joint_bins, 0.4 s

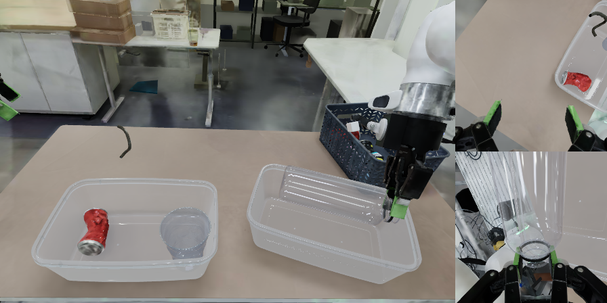R joints 35 -35 -23 -147 5 91 -51, 234 -308 170, -47 16 -87, 82 -28 -49, 38. L joints -27 -48 35 -142 -3 113 64, 388 419 270, 17 -47 -87, -88 -47 8, 83. Camera -94 20 545, 79 -4 -61, -2 -100 4

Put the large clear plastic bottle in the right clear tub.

128 133 126 119 127 142 124 0 128 128 128 128 128 128 128 254
